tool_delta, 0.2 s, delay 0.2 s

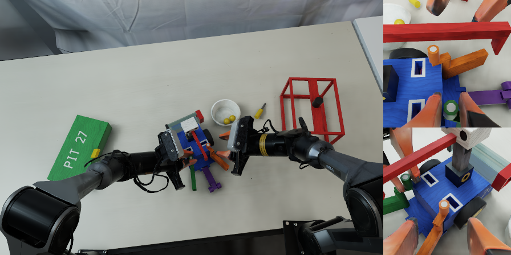R 55 760 265, -75 62 21, 27 0 96, 37. L -31 788 237, 76 59 27, 35 -2 -94, 12. Camera 867, -3 92 39, 100 4 0

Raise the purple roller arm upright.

R503502523498502503499 L500500500500500500495
